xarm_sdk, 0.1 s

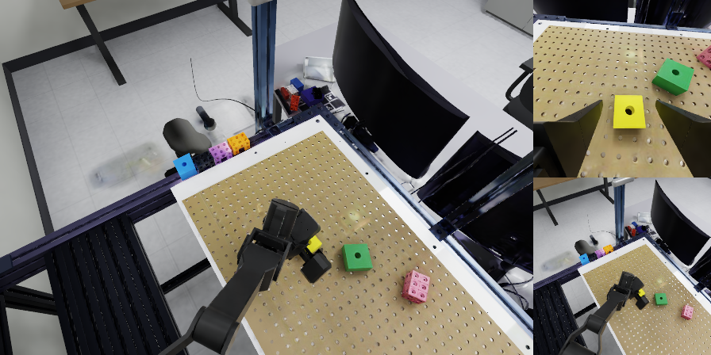R 378 180 57, 70 3 -72, 6 -100 2, 76. Camera 163 33 754, 27 43 -86, 84 -54 0
arm.set_servo_cartesian([378.1, 180.5, 56.7, 178.2, -44.2, 4.9])
arm.set_gripper_position(752)

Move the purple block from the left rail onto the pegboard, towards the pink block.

arm.set_servo_cartesian([378.5, 181.5, 59.9, 178.2, -44.2, 4.9])
